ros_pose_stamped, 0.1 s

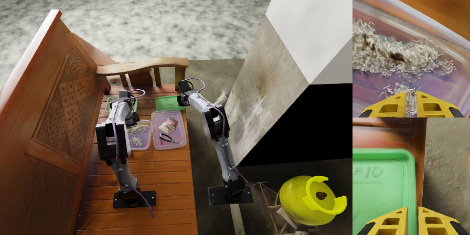R 577 -46 17, 52 5 -85, 9 -100 0, 6. L 373 261 80, 11 1 -99, 39 -92 4, 5. Camera -155 45 971, 54 -3 -84, -5 -100 0
right_pose: {position: {x: 0.5767, y: -0.0458, z: 0.0166}, orientation: {x: -0.961, y: -0.044, z: -0.271, w: 0.014}}
right_gripper: {position: 0.0057}
left_pose: {position: {x: 0.3728, y: 0.2613, z: 0.0795}, orientation: {x: 0.978, y: 0.201, z: 0.057, w: 0.008}}
left_gripper: {position: 0.0048}

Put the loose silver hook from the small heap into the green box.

right_pose: {position: {x: 0.5775, y: -0.0713, z: 0.0154}, orientation: {x: -0.957, y: 0.051, z: -0.286, w: -0.015}}
right_gripper: {position: 0.0039}
left_pose: {position: {x: 0.4122, y: 0.2872, z: 0.0852}, orientation: {x: 0.984, y: 0.153, z: 0.092, w: -0.002}}
left_gripper: {position: 0.0017}
